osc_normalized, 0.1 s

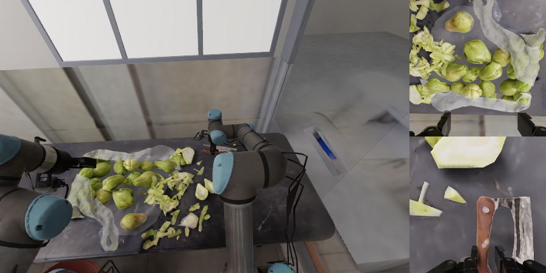R 699 -154 74, 0 0 -100, 96 -27 0, 27. L 372 375 435, 49 2 -87, -2 100 1, 87. Camera -44 -50 974, 70 -5 -71, -8 -100 -1

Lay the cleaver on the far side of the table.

[0.004, 0.002, -0.001, 0.000, 0.000, 0.000, 1.00, 0.000, 0.000, 0.000, 0.000, 0.000, 0.000, -1.00]
